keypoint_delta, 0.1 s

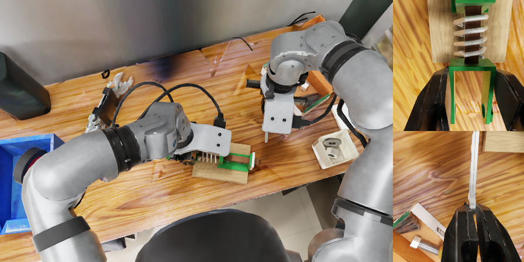R 146 608 242, 0 99 -15, -99 2 12, 5. L -8 648 168, 23 97 -4, -15 0 -99, 38. Camera 698, 0 95 31, 100 0 0

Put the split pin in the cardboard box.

R507494506501501513510502511 L500500500506500538494500463
